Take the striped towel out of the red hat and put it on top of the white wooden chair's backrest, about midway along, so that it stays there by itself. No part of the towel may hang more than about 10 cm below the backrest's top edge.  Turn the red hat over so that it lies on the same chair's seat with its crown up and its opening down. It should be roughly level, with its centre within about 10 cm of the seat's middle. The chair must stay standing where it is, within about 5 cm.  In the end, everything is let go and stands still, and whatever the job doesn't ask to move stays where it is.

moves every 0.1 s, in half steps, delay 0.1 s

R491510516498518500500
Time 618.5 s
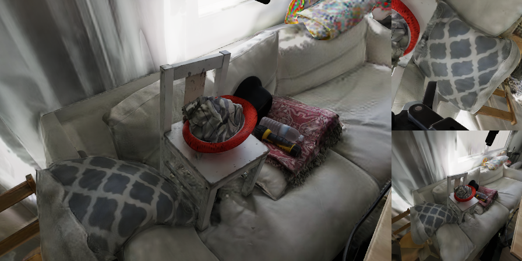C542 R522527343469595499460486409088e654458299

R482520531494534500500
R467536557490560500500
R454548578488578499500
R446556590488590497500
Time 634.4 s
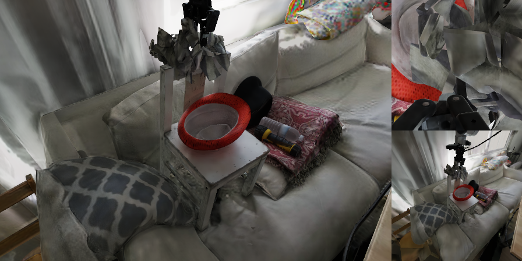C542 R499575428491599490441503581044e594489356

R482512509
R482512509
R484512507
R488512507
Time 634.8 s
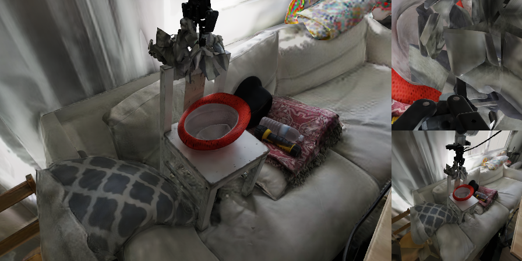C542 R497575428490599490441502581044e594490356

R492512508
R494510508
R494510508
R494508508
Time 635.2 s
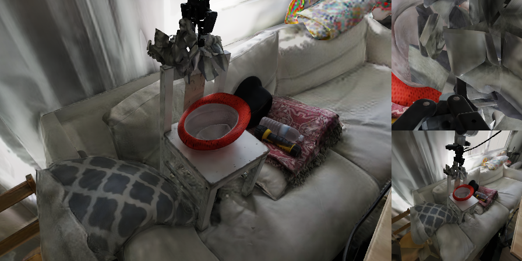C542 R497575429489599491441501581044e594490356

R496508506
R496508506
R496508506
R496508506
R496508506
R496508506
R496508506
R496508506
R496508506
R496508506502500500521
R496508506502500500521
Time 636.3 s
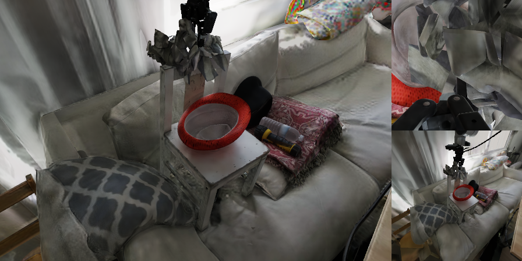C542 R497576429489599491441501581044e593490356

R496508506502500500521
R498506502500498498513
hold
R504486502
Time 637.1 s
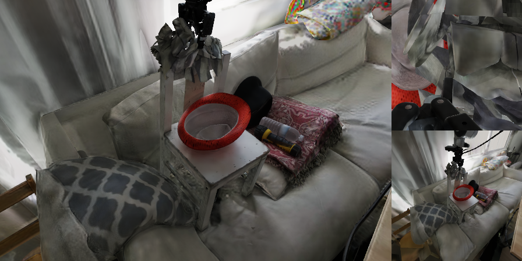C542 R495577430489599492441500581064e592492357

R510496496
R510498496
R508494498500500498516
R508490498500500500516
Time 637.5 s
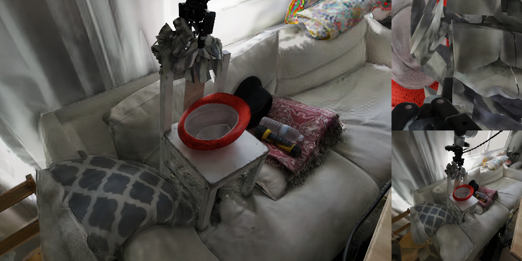C542 R496577429489599491441501581067e592492357

R508470500500500500512
R510450502
R514422505
R516400509
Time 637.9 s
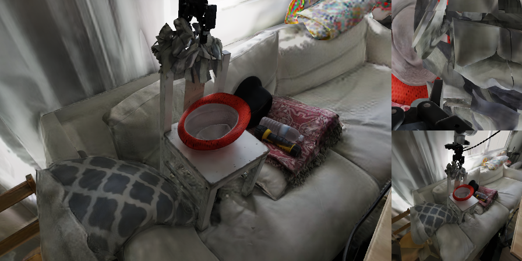C542 R496571430490599491441501581080e593490356

R524396495
R533400484
R529422481
R523444487
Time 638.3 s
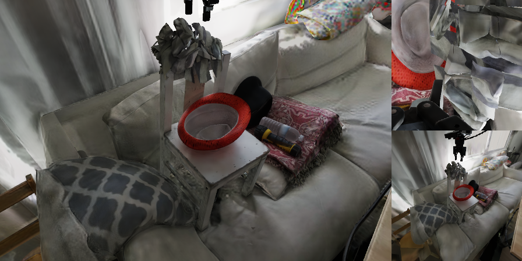C542 R500555429490599492441500581080e595486354

R514474491
R510494494
R506506496
R504508496
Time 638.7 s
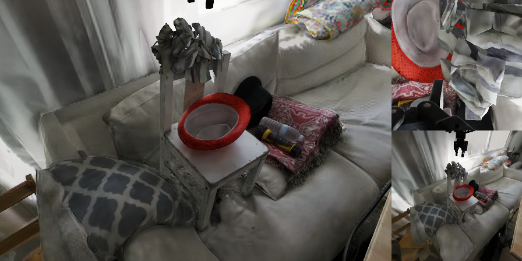C542 R501551429490599492441500581080e597484353

R504508496
R502508496
R502506496
R500504496
R496500496
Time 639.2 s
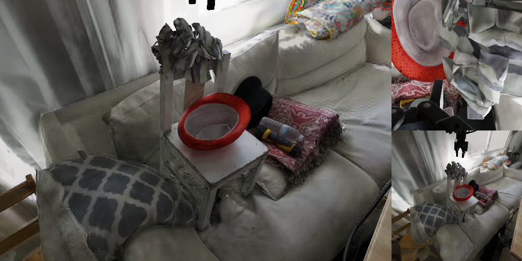C542 R502552429491599492441501581080e597484353

R494498496
R494496496
R496496498
R496498500
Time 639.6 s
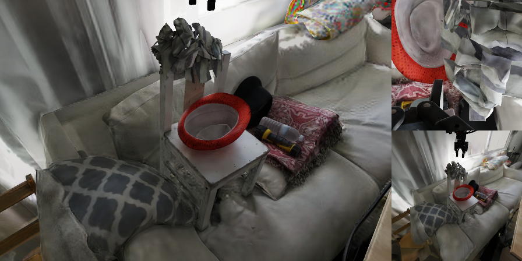C542 R502552428490599491441502581080e597484353

hold
hold
hold
hold
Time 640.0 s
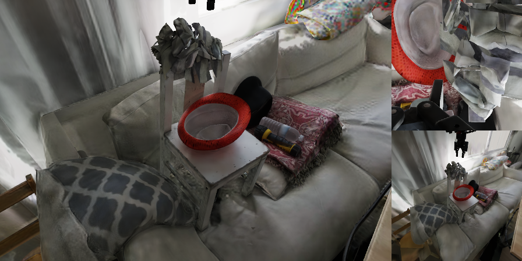C542 R501552428490599491441501581080e598483353

hold
hold
R521504485490512506500
R544510468480526509500
R579518448463548516493
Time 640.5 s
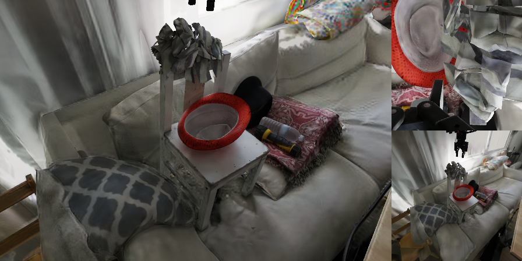C542 R502553427486598487444503583080e601481352

R606524429453564520493
R622528416447572521491
R629532406445576519500
R623544404445578519492
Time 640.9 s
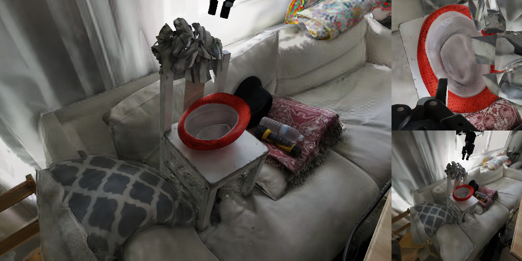C542 R516557419467589469470522593068e612472347

R615552407443578519500
R604566417443578519495
R594574426443578519500
R581584436443576519500
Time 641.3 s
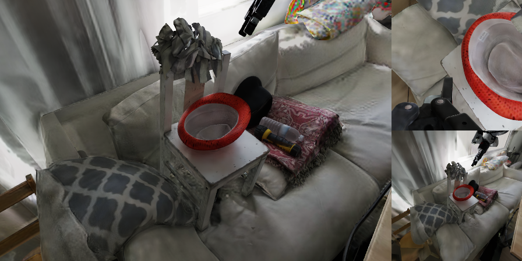C542 R532567407442572461502549587062e622465340

R571590443445574521500
R560598453447574523500
R554602463447572523500
R549608470447570523500
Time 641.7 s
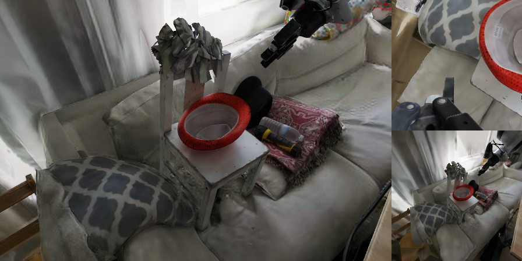C542 R543583397420552471526574562062e626464340

R543614478445570525500
R525626485445568527500
R510634492444566531500
R476640507453558530500
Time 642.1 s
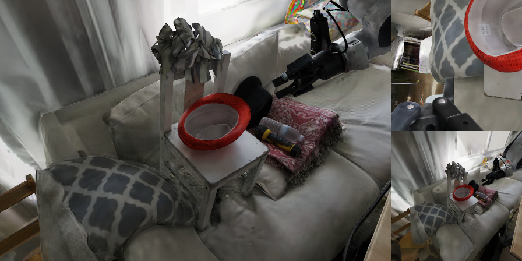C542 R550602391408538492535590526062e624469350

R449646522461550528500
R433628529471536523500
R428608533479526519500
R442568537489514516500
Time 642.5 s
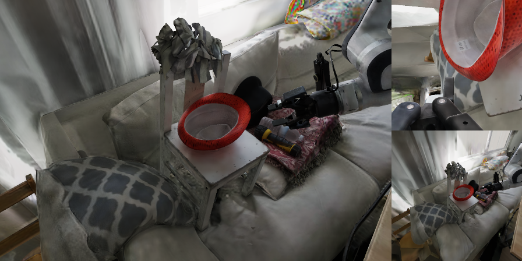C542 R546622389405530509530595500062e619482365

R456534538495506514500
R470510537501502512500
R476496535502502510500
R478492531504502508500
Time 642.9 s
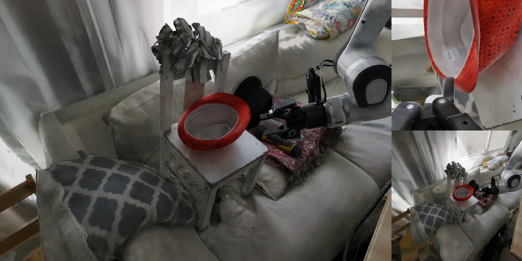C542 R543627391405529511528596497062e616489371

R479492527502500508500
R481496519502500508500
R487502511
R494506504
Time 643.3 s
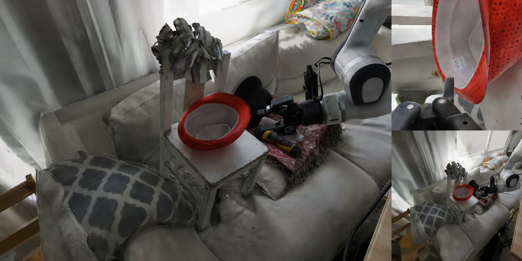C542 R541625394404525512525597498062e616490371

R498506500
hold
hold
R502494498
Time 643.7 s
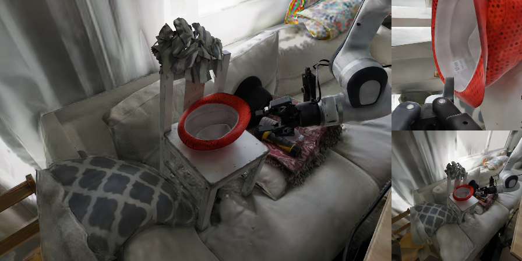C542 R540627394404524512524597498062e615492372

R502494498
R502494496
R500494496
R500494496
R500494496
R502494498
R502496498
R484504501500500500495
R466512504500500500495
R444520507500500500491
R431530513500500498494
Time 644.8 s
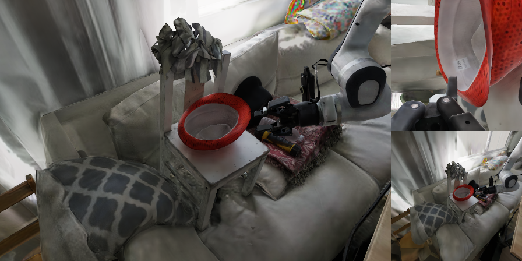C542 R537625394403523511523597499056e615492372

R433540513498502496493
R441546511498502494500
R460544508498504492460
R476540509498504492460
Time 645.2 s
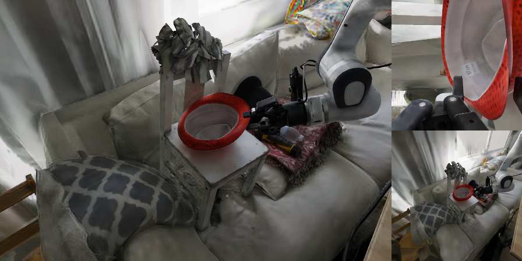C542 R529626395403521510521598499045e613494373

R488536507498504492460
R492532508498504492465
R494530508498504494475
R492530506498504494486
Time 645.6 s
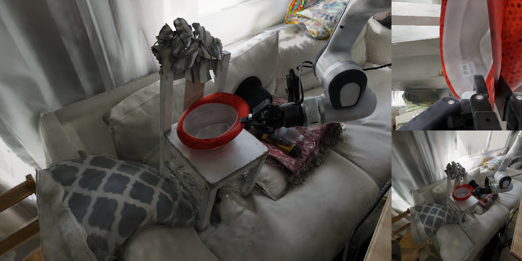C542 R529627395403522510522597499005e611495373

R492526504498504494495
R492518502
R496512500
R500508500
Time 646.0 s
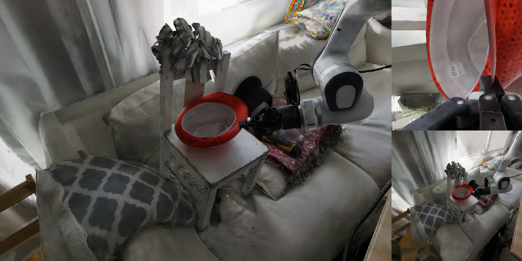C542 R527630395404524512524597498003e610496373

R502506502
R502506502
R502506502
R502504502
R502504502
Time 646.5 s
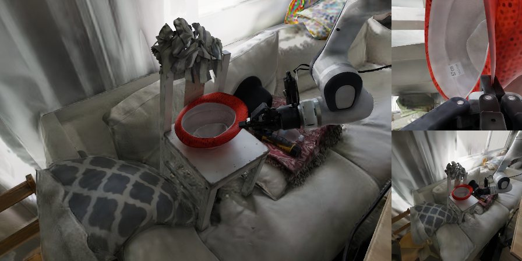C542 R527630395404525511525597498003e610496373

R502504502
R502504500
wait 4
R510486490
R521470481
R548460452504500500497
R578448424506498498497
R599438403520494501497
R607426395534492504497
R584420424562484509497
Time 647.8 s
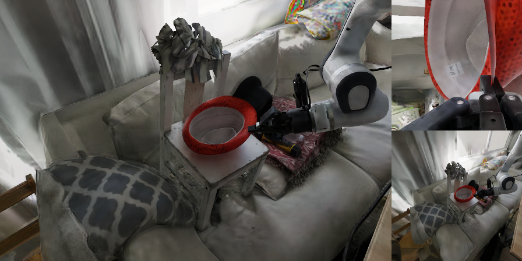C542 R537630386405529511530595504003e612492371

R558416455583476514497
R533414480599470517497
R520414491605468517497
R516418493609466517497
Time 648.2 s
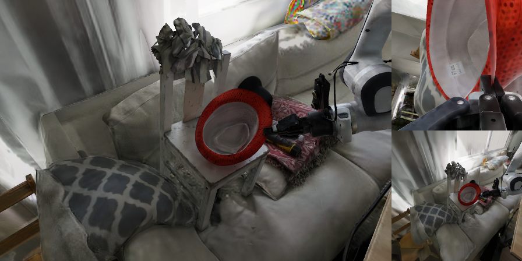C542 R545626383404524511526584547003e614490370

R514420493609466517497
R512424493609464517497
R508426492609464517497
R508434496611466519497
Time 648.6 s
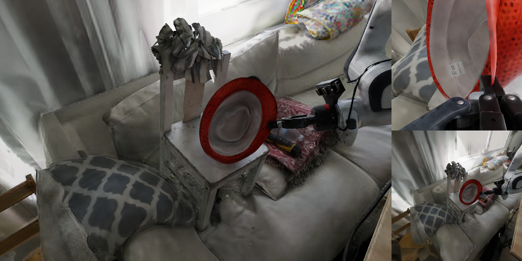C542 R547622385402519506516553583003e615490371

R508440500611470521497
R510452506609474527497
R510466510609476529497
R511482517609478533497
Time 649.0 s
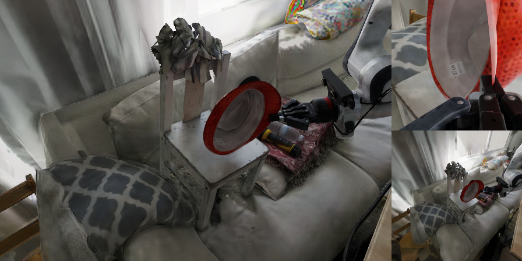C542 R549618390401512501500493600003e615492372

R513492521606480537497
R515498525606480541497
R517500529606482543497
R520500533606482545497
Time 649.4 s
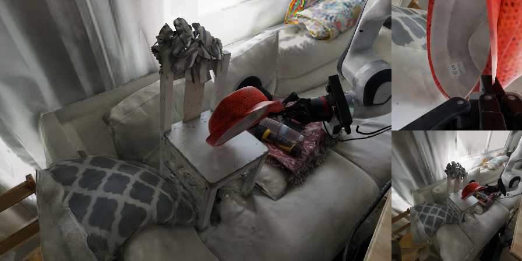C542 R549622397400503494494441580003e614502378

R522498535604484545497
R524498537604484547497
R524496537604482547497
R498502546584484542497
